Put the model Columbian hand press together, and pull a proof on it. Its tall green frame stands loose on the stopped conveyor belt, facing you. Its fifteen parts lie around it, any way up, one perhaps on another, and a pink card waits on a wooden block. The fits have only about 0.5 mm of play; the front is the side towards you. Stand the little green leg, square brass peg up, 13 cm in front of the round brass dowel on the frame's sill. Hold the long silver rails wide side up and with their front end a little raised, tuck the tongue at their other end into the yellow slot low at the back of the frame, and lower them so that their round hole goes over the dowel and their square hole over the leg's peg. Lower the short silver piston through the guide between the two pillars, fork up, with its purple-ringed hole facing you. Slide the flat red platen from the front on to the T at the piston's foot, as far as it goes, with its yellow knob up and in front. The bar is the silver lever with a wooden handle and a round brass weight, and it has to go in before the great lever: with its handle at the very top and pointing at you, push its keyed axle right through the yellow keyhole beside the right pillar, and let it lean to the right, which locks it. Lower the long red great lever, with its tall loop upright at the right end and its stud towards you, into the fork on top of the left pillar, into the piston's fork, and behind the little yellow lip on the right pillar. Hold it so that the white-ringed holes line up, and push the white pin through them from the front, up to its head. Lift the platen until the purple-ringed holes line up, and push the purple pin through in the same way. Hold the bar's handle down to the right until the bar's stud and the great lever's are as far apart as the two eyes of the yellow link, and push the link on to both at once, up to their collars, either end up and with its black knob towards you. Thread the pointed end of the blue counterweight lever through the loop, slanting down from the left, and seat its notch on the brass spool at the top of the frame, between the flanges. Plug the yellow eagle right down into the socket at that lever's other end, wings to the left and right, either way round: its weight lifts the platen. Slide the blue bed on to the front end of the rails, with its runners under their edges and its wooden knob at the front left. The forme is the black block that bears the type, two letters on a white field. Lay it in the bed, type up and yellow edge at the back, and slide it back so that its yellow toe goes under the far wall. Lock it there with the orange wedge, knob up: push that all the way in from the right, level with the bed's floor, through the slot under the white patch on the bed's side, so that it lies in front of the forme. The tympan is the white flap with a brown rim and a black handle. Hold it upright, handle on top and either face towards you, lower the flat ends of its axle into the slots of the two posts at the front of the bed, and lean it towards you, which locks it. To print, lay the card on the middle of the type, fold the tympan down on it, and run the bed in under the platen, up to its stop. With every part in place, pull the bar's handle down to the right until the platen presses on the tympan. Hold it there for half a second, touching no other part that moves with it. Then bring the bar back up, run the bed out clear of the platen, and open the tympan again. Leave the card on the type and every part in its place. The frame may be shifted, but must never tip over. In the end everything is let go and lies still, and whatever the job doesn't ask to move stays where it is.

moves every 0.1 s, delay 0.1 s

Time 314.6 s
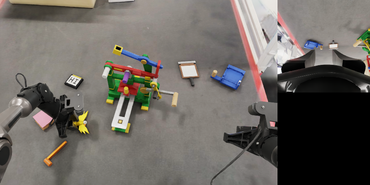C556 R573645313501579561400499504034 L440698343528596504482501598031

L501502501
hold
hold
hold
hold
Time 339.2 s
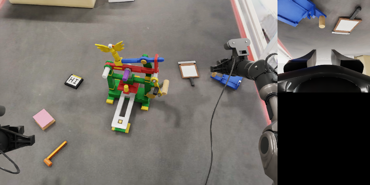C556 R581668395483569570403500476030 L418642312497573568400497499030

L500510504496498497500
L501507503498499497500
L501504502
hold
hold
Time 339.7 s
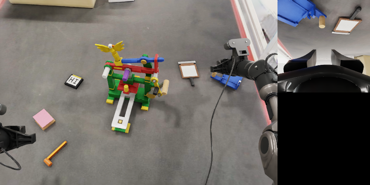C556 R581668395483569570403500477030 L418645313498575566400500497030

hold
hold
hold
R500512502499499499500
R500523504497499498500
R499532505496499499500
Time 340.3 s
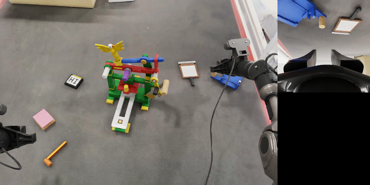C556 R581669395483570570403500476030 L418645313498575566400500497030

R498535507496500499500
R498532508497500498500
R499527509498500498500
R500517508
R501513508500500499500
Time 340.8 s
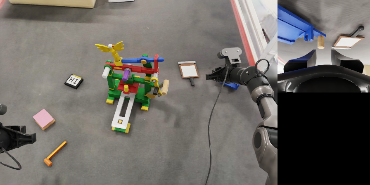C556 R580684396483575564403499476030 L418645313498575566400500497030

R501511508
R500510508500500499500
R500509507
R499506506
R499504506
